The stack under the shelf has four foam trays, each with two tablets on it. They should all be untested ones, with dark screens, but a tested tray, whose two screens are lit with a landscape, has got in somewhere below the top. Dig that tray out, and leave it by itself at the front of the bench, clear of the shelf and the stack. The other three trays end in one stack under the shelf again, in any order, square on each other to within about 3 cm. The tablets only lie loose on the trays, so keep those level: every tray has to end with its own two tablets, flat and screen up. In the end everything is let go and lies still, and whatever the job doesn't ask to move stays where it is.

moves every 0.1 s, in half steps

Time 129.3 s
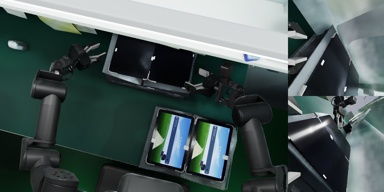C576 R545785347421533552562544565107e597751235 L454790378572542556555515418047e410763261

R519482424 L449482445500500500540
R514482418 L448482439500498502540
R513484420 L450482438500498502537
R513486424 L452482442500500500524
R510488439e516500440 L459486452500500500511
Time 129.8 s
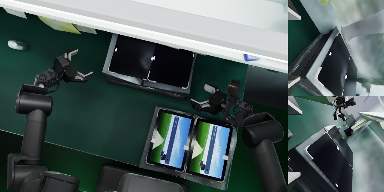C576 R548780329421533552562544565107e606750218 L443785364571542556555515418105e402763248

R507492451e509502451 L466488459
R502496474 L482496478
R503500490 L493500493
hold
hold
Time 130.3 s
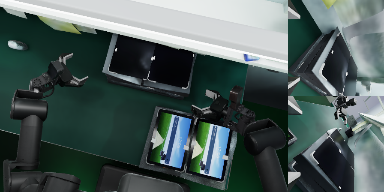C576 R549779324421533552562544565107e607750213 L439784360571542556556515418107e400763243

hold
hold
hold
hold
hold
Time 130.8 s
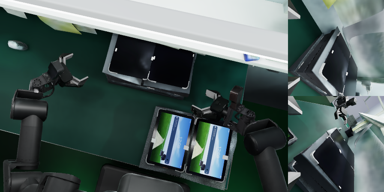C576 R549779324422533552562544565107e607750213 L440784360571542556556515418107e400763243

hold
hold
hold
hold
hold
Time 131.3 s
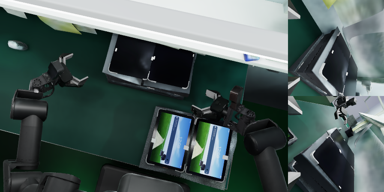C576 R549779324422533552562544565107e607750213 L439784360571542556556515418107e400763243

done
